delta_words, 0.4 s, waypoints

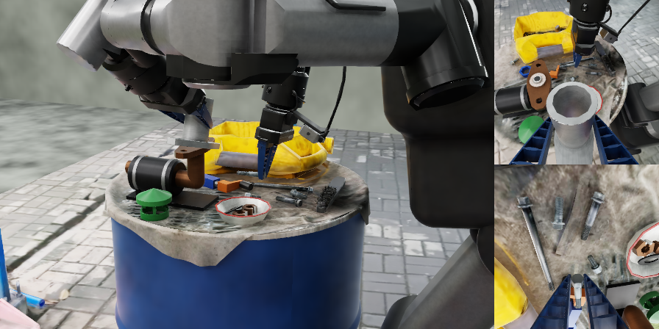R 36 381 1182, -20 98 -5, -40 -12 -91, 17. L -90 227 994, 41 63 66, 85 0 -53, 47. Camera 430, 0 29 96, 100 0 0

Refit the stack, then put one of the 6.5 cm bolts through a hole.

R left 14 up 21 away 7 tipnear 17 cw 23 tipleft 5 close 17 L left 12 up 2 away 67 tipaway 8 ccw 2 tipright 4 close 44
